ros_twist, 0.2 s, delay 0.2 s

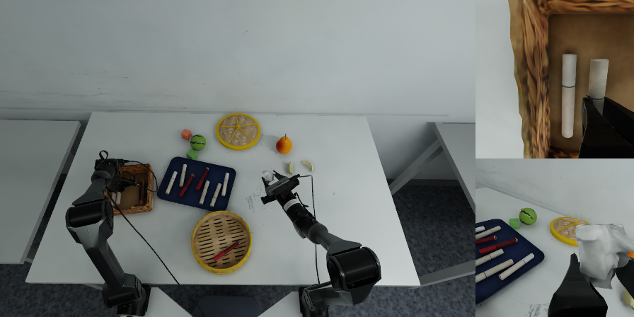R 376 -155 181, 87 44 -24, 48 -86 16, 43. L 384 438 41, 9 18 -98, 14 -98 -17, 14. Camera -103 -31 1045, 54 -1 -84, 1 -100 2

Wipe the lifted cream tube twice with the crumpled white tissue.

right_twist: {linear: {x: 0.000, y: 0.000, z: 0.000}, angular: {x: 0.00, y: 0.00, z: 0.00}}
right_gripper: {position: 0.038}
left_twist: {linear: {x: 0.001, y: 0.003, z: -0.028}, angular: {x: 0.00, y: 0.00, z: 0.00}}
left_gripper: {position: 0.000}
